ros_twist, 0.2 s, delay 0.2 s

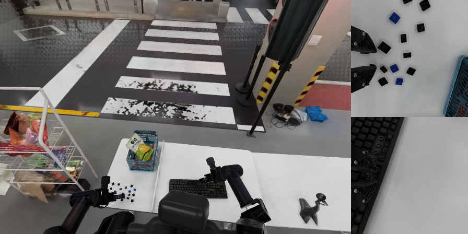R 475 -160 57, 21 33 -92, 35 -90 -25, 14. L 320 419 48, 35 -32 -88, 5 -93 36, 24. Camera -101 31 1332, 69 3 -72, 6 -100 2

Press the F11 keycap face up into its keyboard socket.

right_twist: {linear: {x: 0.005, y: 0.010, z: -0.012}, angular: {x: -0.22, y: 0.22, z: -0.26}}
right_gripper: {position: 0.000}
left_twist: {linear: {x: -0.003, y: -0.009, z: -0.014}, angular: {x: 0.31, y: 0.00, z: -0.04}}
left_gripper: {position: 0.024}
